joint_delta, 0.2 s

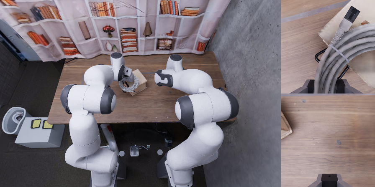R joints 12 7 -9 -133 2 139 47, 516 -213 191, 0 0 -100, 1 -100 0, 0. L joints -13 21 2 -118 -1 139 51, 581 142 154, 0 0 -100, -26 -97 0, 22. Camera -115 7 1162, 50 -1 -87, -3 -100 0

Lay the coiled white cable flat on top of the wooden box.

L485581495625502455475490
